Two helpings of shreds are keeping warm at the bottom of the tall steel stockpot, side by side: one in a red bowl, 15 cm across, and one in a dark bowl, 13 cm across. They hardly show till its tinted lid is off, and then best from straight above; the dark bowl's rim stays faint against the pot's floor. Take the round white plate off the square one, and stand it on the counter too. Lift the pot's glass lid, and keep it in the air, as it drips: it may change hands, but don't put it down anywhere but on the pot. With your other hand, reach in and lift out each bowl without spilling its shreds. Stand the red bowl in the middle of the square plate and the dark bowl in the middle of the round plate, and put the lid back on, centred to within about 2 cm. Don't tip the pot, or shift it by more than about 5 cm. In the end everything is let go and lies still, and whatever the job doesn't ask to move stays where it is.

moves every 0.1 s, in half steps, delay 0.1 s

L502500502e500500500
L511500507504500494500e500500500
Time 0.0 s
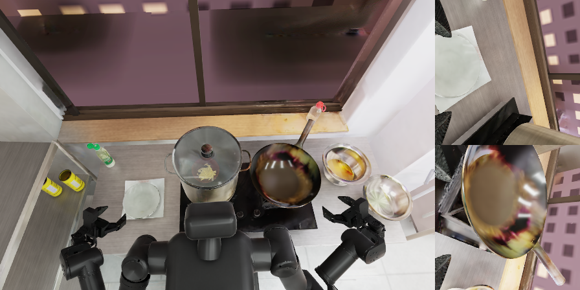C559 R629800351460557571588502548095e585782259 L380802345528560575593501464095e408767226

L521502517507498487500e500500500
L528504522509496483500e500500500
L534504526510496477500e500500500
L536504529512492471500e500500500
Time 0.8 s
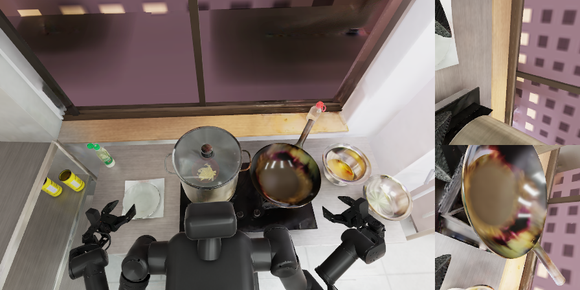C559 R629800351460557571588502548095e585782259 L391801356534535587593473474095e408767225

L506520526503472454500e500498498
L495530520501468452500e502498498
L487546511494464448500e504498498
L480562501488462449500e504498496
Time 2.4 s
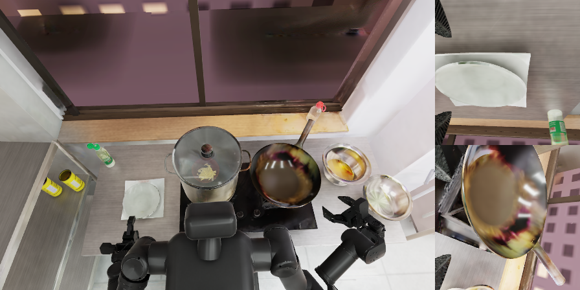C559 R629800351460557571588502548095e585782259 L387855342494561579497420561095e411766223

L502504498
hold
hold
hold
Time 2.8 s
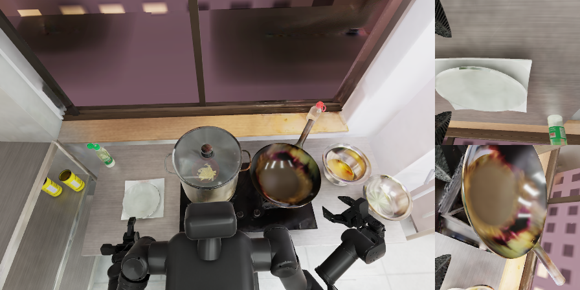C559 R629800351460557571588502548095e585782259 L387856342495561579496421561095e410766223

hold
L501508508500500500460
L499514518500500500460
L499510520500500500460
L499510518500500500460
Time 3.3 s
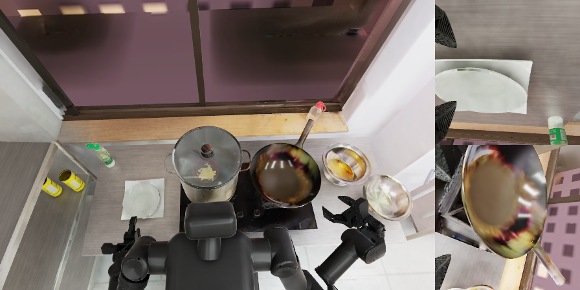C559 R629800351460557571588502548095e585782259 L387858343494562579496421561067e410767225

L499512518500500500467e483508515
L499512520500500500477e481506517
L501510518500502500488
L501510516500500500495
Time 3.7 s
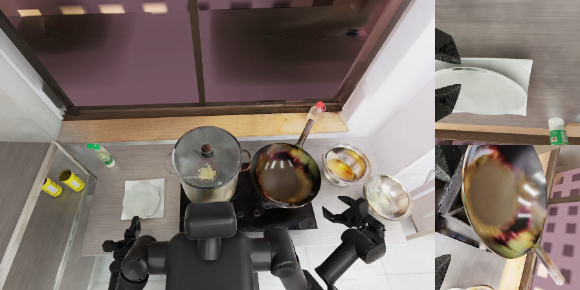C559 R629800351460557571588502548095e585782259 L387860346494562578496421562030e408769227

L501510516
L501508514
L501506510
L499506510
